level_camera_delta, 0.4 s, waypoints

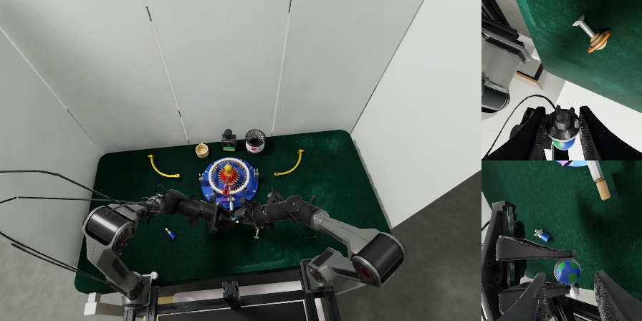R -8 879 322, -73 67 14, 61 73 -30, 37. L -48 904 318, 85 51 -14, -10 42 90, 25. Camera 1051, -1 85 53, 100 1 0

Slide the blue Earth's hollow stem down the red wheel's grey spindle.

R484513504501500501500 L500500500500500500490
